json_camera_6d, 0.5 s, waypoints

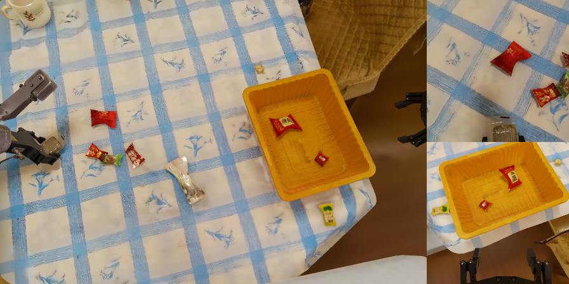R 382 -42 795, -64 24 73, 9 -92 38, 70. L -374 15 890, 24 14 96, 70 66 -27, 48. Camera 861, 0 -38 -92
{"right": {"position": [0.382, -0.042, 0.795], "rotation": [-0.764, -0.309, -0.566, 0.090, -0.920, 0.381], "gripper": 0.070}, "left": {"position": [-0.374, 0.015, 0.890], "rotation": [0.668, -0.742, -0.062, 0.703, 0.656, -0.274], "gripper": 0.048}}

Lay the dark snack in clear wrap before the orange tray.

{"right": {"position": [0.382, -0.042, 0.795], "rotation": [-0.764, -0.308, -0.567, 0.088, -0.920, 0.381], "gripper": 0.070}, "left": {"position": [-0.234, 0.109, 0.826], "rotation": [0.916, -0.324, -0.238, 0.221, 0.900, -0.375], "gripper": 0.041}}
